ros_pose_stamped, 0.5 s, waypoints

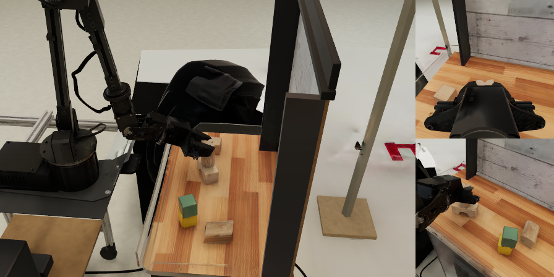R 249 69 78, 86 25 -44, 27 -96 -1, 24. Camera 301 -599 613, -6 79 -61, 100 7 1
pose: {position: {x: 0.2488, y: 0.0690, z: 0.0780}, orientation: {x: -0.842, y: -0.113, z: -0.521, w: 0.077}}
gripper: {position: 0.0242}

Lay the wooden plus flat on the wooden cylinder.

pose: {position: {x: 0.2491, y: 0.0700, z: 0.0779}, orientation: {x: -0.842, y: -0.116, z: -0.522, w: 0.078}}
gripper: {position: 0.0370}
